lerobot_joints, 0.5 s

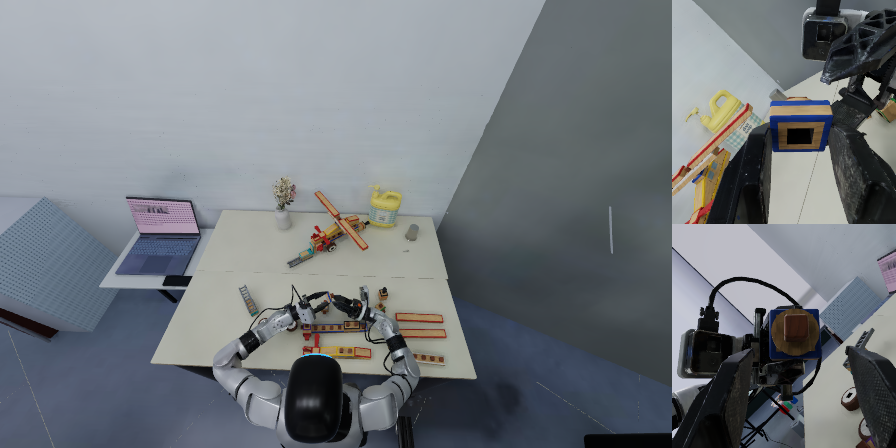R joints -39 -40 26 16 92 30 53, 321 -26 199, 25 91 32, 69 7 -72, 51. L joints -48 62 -52 -12 -26 -16 -7, 324 6 210, 48 -88 0, -64 -35 -68, 30. Camera -57 -44 1066, 65 2 -76, 3 -100 -1
{"right_j1.pos": -39.0, "right_j2.pos": -39.5, "right_j3.pos": 26.4, "right_j4.pos": 16.1, "right_j5.pos": 92.1, "right_j6.pos": 30.3, "right_j7.pos": 52.6, "right_grip.pos": 62, "left_j1.pos": -48.4, "left_j2.pos": 61.6, "left_j3.pos": -51.6, "left_j4.pos": -11.7, "left_j5.pos": -25.8, "left_j6.pos": -16.1, "left_j7.pos": -7.1, "left_grip.pos": 37}

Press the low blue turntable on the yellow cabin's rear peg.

{"right_j1.pos": -41.0, "right_j2.pos": -37.2, "right_j3.pos": 26.8, "right_j4.pos": 15.8, "right_j5.pos": 92.8, "right_j6.pos": 30.5, "right_j7.pos": 49.6, "right_grip.pos": 63, "left_j1.pos": -48.4, "left_j2.pos": 61.6, "left_j3.pos": -51.6, "left_j4.pos": -11.7, "left_j5.pos": -25.8, "left_j6.pos": -16.1, "left_j7.pos": -7.1, "left_grip.pos": 0}
